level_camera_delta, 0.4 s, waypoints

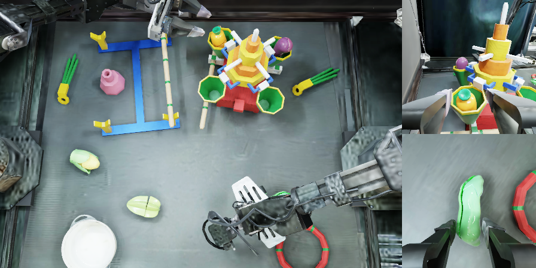R 160 875 59, 28 95 16, 48 0 -88, 32. L 8 745 463, 95 10 -29, -28 -9 -95, 42. Camera 908, 0 97 26, 100 0 0

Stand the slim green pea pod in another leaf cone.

R497478499499499502468 L500500500500500500499
